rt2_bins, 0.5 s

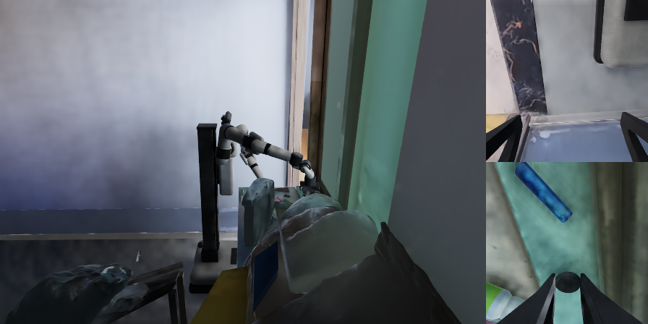R 499 -510 40, 1 0 -100, 98 -18 1, 21. L 348 175 -421, -1 -1 -100, -100 1 1, 89. Base. Camera 157 -2054 815, -1 94 -34, 100 1 0

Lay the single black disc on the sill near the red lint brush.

0 129 128 123 128 128 128 153 128 128 128 128 128 128 2 128 128 128
